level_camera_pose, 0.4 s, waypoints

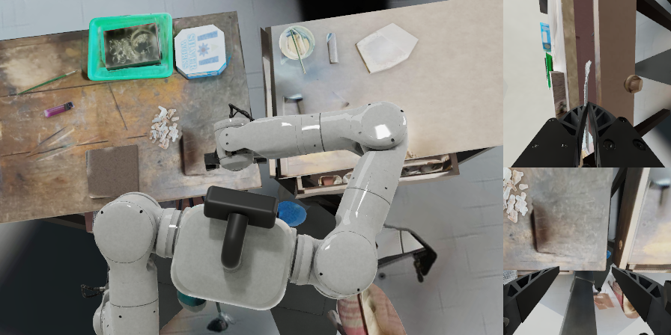R -39 1578 258, -1 100 0, 99 1 14, 89. L -347 1703 97, -6 47 88, 4 88 -47, 9. Camera 1691, 0 99 16, 100 0 0
R490894314499600500599501514089 L413926274494547588504588453009

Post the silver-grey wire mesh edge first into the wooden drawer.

R490894314499600501599500513090 L412932286494560580505580441000
